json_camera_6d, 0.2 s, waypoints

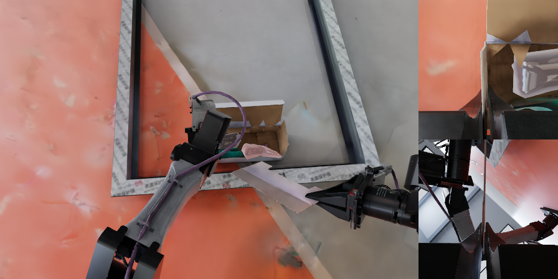R 209 114 594, -76 -15 63, 11 93 35, 2. L -16 26 832, -4 -25 97, 100 -6 2, 2. Camera 810, 0 -38 -93
{"right": {"position": [0.209, 0.114, 0.594], "rotation": [0.635, -0.335, 0.696, 0.107, 0.931, 0.350], "gripper": 0.002}, "left": {"position": [-0.016, 0.026, 0.832], "rotation": [-0.057, -0.967, -0.249, 0.998, -0.065, 0.023], "gripper": 0.002}}

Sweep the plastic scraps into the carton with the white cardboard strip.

{"right": {"position": [0.202, 0.106, 0.603], "rotation": [0.610, -0.319, 0.725, 0.090, 0.937, 0.337], "gripper": 0.000}, "left": {"position": [-0.025, 0.025, 0.824], "rotation": [-0.052, -0.967, -0.249, 0.998, -0.057, 0.013], "gripper": 0.001}}
